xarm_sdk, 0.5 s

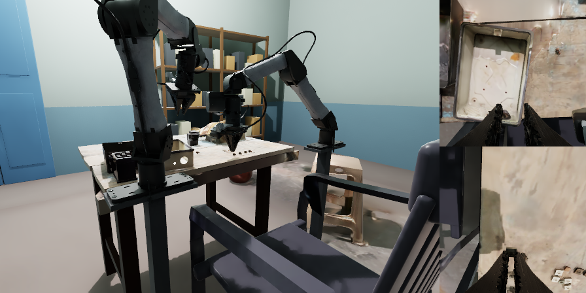R 145 24 38, 0 -1 -100, 99 15 0, 8. L 203 215 185, 36 -1 -93, -6 -100 -1, 22. Camera -519 575 245, 78 -58 -23, -59 -81 0
right.set_servo_cartesian([145.3, 24.0, 38.0, 180.0, 0.6, 98.9])
right.set_gripper_position(73)
left.set_servo_cartesian([203.0, 215.1, 185.0, -179.2, -21.2, -3.7])
left.set_gripper_position(196)

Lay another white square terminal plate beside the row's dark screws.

right.set_servo_cartesian([143.1, 26.3, 37.6, 180.1, 0.3, 99.2])
right.set_gripper_position(0)
left.set_servo_cartesian([203.2, 215.1, 185.1, -179.2, -21.3, -3.7])
left.set_gripper_position(189)
